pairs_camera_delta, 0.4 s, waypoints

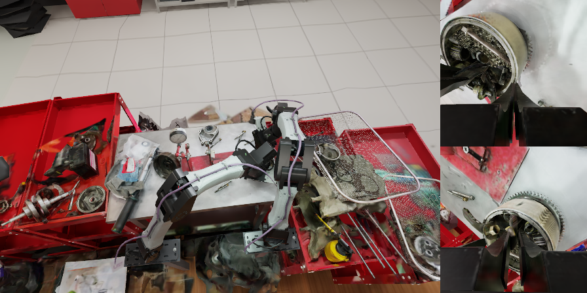R 163 30 1012, -53 43 73, 71 -25 66, 11. L 142 108 971, 39 26 88, -26 95 -17, 0. Camera 974, -3 -51 -86

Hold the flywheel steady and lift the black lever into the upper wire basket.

R: position x=+1 y=-15 z=-25 rotation rx=-0.3 ry=+0.0 rz=+0.0 grip=-11 | L: position x=+0 y=+5 z=+10 rotation rx=-0.5 ry=-0.3 rz=-0.4
